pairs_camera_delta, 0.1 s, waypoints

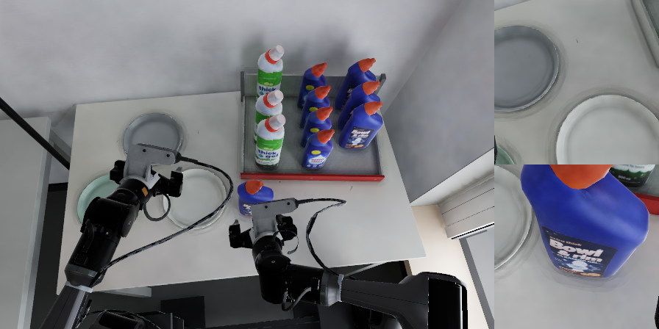R 25 135 811, -14 -26 96, 98 -14 11, 93. L -196 9 770, 11 -36 93, 98 20 -4, 92. Camera 974, 0 -39 -92

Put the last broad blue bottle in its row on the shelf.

R: position x=+7 y=-7 z=-6 rotation rx=+3.1 ry=+2.5 rz=+1.0 grip=+1 | L: position x=-6 y=-21 z=-2 rotation rx=+4.0 ry=+3.3 rz=-1.3 grip=+1
